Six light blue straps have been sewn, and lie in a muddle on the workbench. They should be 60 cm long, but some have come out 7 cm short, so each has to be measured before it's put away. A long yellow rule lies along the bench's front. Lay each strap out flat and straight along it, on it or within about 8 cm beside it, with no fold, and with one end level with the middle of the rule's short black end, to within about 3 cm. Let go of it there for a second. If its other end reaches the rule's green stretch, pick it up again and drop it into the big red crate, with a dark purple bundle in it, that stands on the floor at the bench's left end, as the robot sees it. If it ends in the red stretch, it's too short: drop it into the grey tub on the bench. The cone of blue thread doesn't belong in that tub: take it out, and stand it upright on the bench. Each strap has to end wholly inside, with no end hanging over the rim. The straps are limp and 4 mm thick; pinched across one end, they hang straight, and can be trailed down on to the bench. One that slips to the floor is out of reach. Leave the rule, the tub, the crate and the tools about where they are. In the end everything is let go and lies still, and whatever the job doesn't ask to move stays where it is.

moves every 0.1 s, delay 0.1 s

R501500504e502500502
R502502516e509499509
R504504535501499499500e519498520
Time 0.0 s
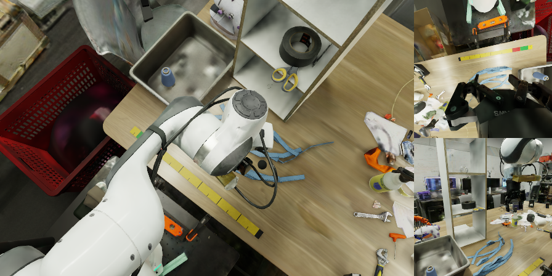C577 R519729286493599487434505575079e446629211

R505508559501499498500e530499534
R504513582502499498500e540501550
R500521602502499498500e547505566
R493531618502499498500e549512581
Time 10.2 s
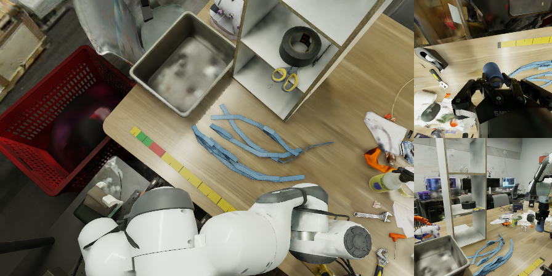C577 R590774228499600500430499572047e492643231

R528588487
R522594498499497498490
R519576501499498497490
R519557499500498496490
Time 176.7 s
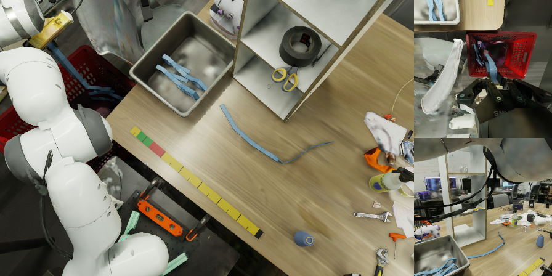C577 R373755391499600500436499423019e426671284

R503502503
hold
hold
hold
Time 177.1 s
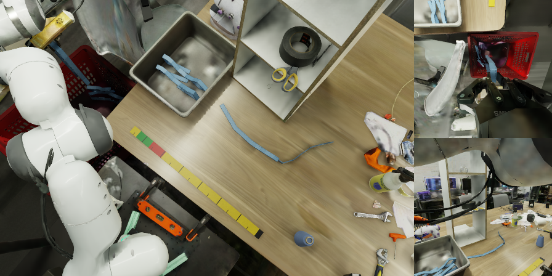C577 R374755392500600500435500424019e426673284

hold
hold
hold
hold
hold
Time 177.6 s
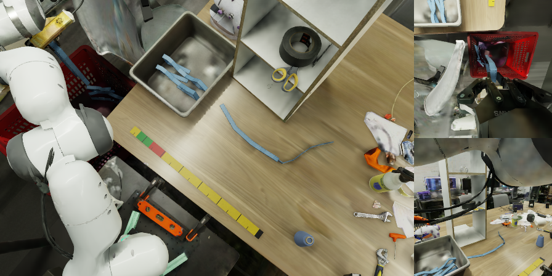C577 R373755392500600500435500424019e426673284

hold
R501500499500500500514
R501500499500500500513
R501500499500500500513
R501500499500500500506
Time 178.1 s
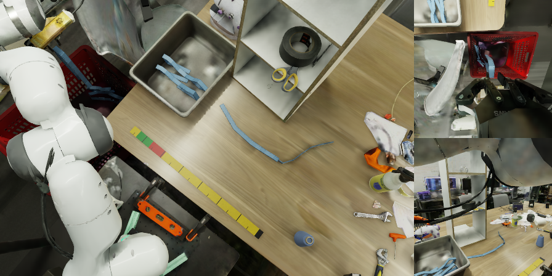C577 R374755392500600500435500424032e426672284

R511500492
R521501485500501500500
R547506481500503500500
R569510479501504500500
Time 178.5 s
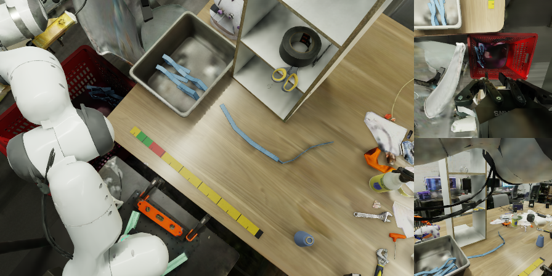C577 R378756390501600499434500425032e429669283

R586513477501505500500
R595516474501505501500
R596517471501505501500
R594517469501505502500
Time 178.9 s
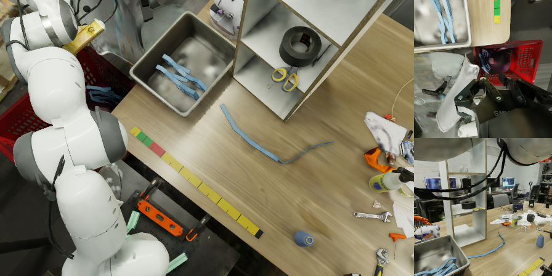C577 R405761386502600499430501429032e439659278

R592516469502506502500
R590515471502506503500
R590515472502506503500
R589515474502506503500
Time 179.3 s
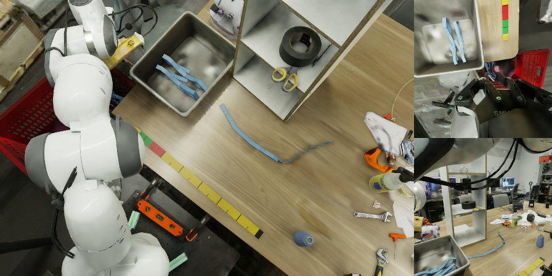C577 R434767379503600498426500433032e449652273

R589515476503506503500
R588515478503506503500
R588514480503506503500
R588514481503506503500
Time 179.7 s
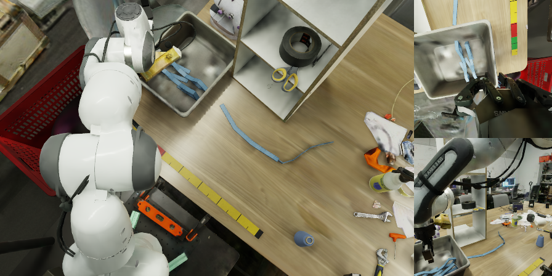C577 R462773372502600497422500437032e458650270

R588514482504507502500
R588515484504507502500
R587517485504507502500
R587521487503506502500
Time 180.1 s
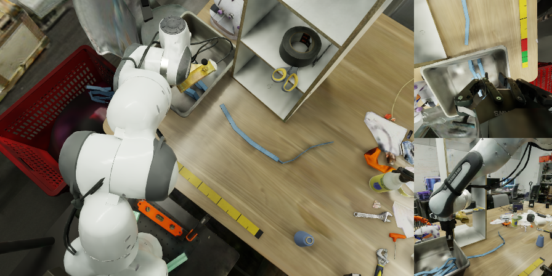C577 R490778365502600497418500443032e466650268

R582535490503506502500
R578549494504506502500
R564566501504506502500
R552578505504506501500
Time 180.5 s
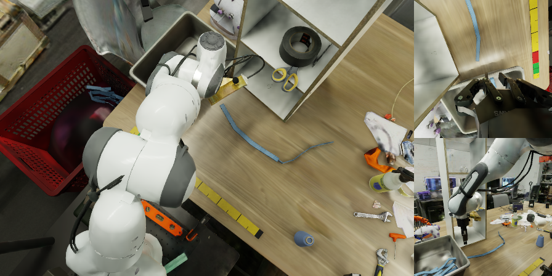C577 R516791357501600497414499448032e476657271

R536570510503505501500
R525558513503504500500
R517538515503503500500
R514523516504502500500
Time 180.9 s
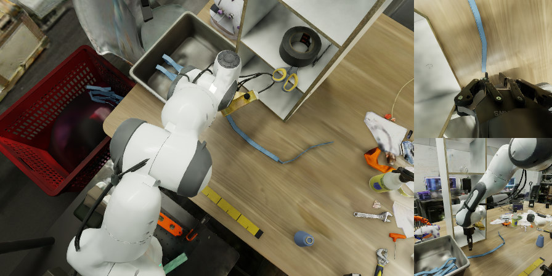C577 R521808356500600497413498451032e482666276

R512510514504502500500
R511504512504502500500
R510502511504501500500
R509502509503501500500
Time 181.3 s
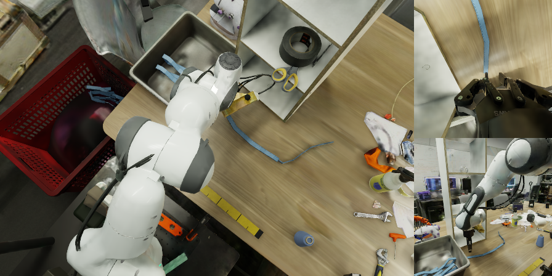C577 R522809357500600497413498451032e483668278

R509503508503501500500
R508503508503501500500
R508504507
R506504505
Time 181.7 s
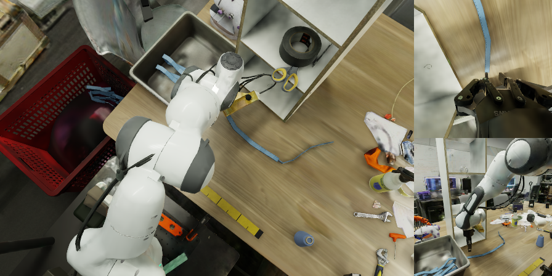C577 R523809359499600499412499452032e483669278

R503503503
R500501502
hold
R499498500
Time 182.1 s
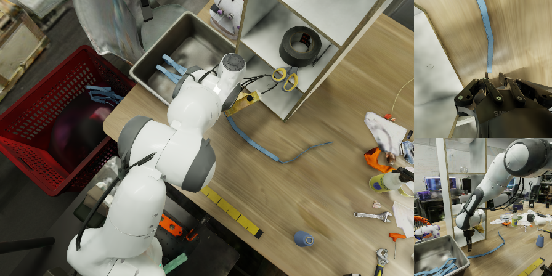C577 R524810360500600500412500452032e483670278

R499498500
hold
R500499498
R500499498
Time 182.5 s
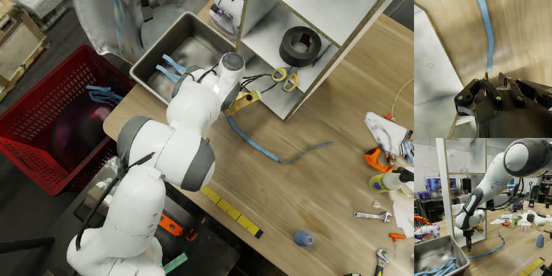C577 R525811359500600500412500452032e484671279

R500499498
R499499498
R499499499
R499499499
R501512496
R503526494500501500500
R504536492
R505542492500502500500
R505538495
R505532499
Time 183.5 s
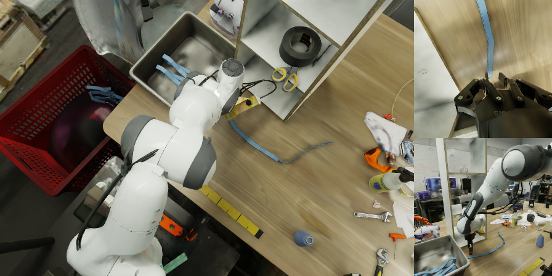C577 R525820356500600499412500453032e484675281

R505523504
R504518506
R504514506
R503513505
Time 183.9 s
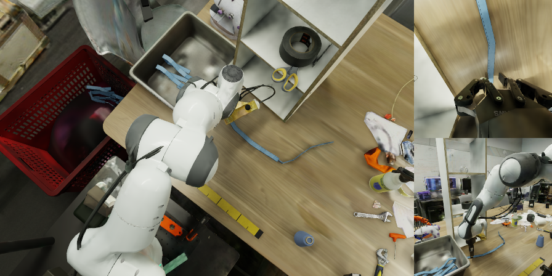C577 R525825356500600499412500453032e486679282

R503510505
R503508505
R503506505
R503505504
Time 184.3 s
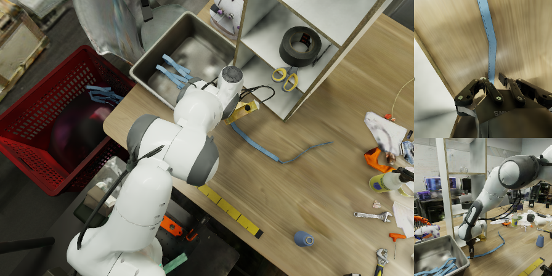C577 R525826356500600499412500453032e486680283

R502504504
R502504504
R502504503
R501504503
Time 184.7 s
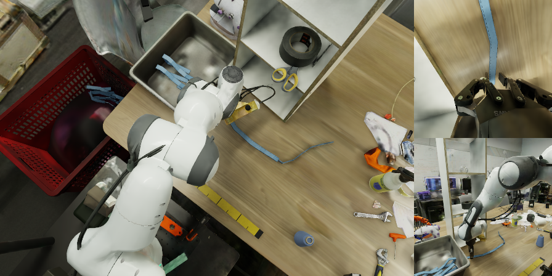C577 R526827357500600499412500453032e486681283

R499502502
R498501502
R498500501
hold
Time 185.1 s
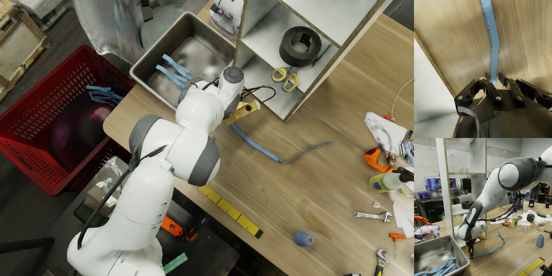C577 R526828357500600500411500454032e487682283

hold
hold
hold
R500500499500500500468
R500500499500500500468
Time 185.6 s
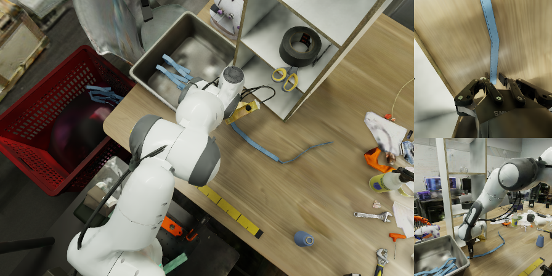C577 R526828358500600500411500454029e487682283

R499500498500500500472
R498500497499500500480
R498501497499500500482
R498501497499500500482
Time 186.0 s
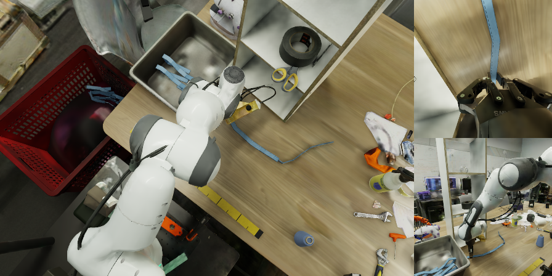C577 R526827358500600501411500454019e487680282

R497481496499500500482
R497462496
R489437486499502500490
R483415475499504500490
R470407457498515500490
R459408442498525501490
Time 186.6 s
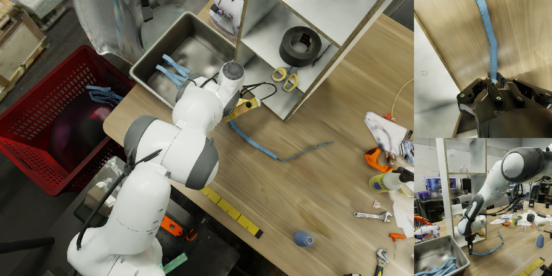C577 R524813357500600502409501458019e483669277

R450414430498532501490
R446420424498536501490
R445423422498538501490
R446423424499539501490
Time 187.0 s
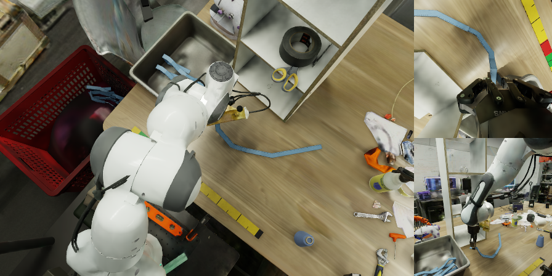C577 R511792341501600500401501490019e473649263

R445424426500539501490
R445423427501540501490
R437426440501539501490
R430428453501539501490
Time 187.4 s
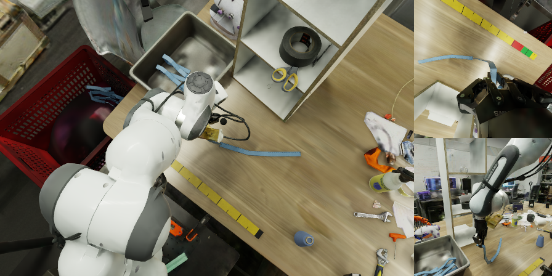C577 R496773325500600499404501529019e461635242

R423440481501538500490
R419452505501538500490
R420464526500538500490
R423473538499538500490
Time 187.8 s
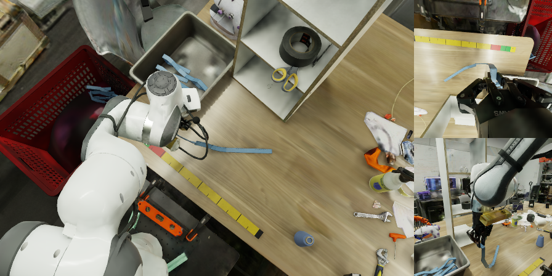C577 R472758324501600501423500563019e452630226

R426477546498539501490
R428479552498539501490
R430479556498539501490
R430479558498538501490
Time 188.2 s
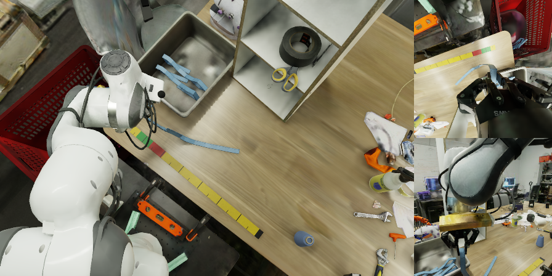C577 R449752338501600502453498588019e449630230

R433471557497538501490
R435462555497538501490
R445448549497537501490
R454438543497536501490
